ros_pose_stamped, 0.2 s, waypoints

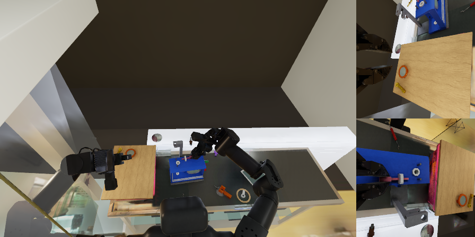R 503 -106 195, -5 49 -87, 99 11 0, 12. L 435 279 314, 57 -16 -81, -1 98 -20, 31. Camera -85 24 1179, 68 -4 -73, -3 -100 2
right_pose: {position: {x: 0.5030, y: -0.1059, z: 0.1945}, orientation: {x: -0.643, y: -0.722, z: -0.170, w: 0.189}}
right_gripper: {position: 0.0120}
left_pose: {position: {x: 0.4350, y: 0.2785, z: 0.3136}, orientation: {x: -0.034, y: 0.950, z: -0.097, w: 0.295}}
left_gripper: {position: 0.0307}

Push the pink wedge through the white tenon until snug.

right_pose: {position: {x: 0.5015, y: -0.1021, z: 0.1946}, orientation: {x: -0.640, y: -0.725, z: -0.171, w: 0.190}}
right_gripper: {position: 0.0245}
left_pose: {position: {x: 0.4349, y: 0.2786, z: 0.3134}, orientation: {x: -0.034, y: 0.950, z: -0.096, w: 0.295}}
left_gripper: {position: 0.0311}
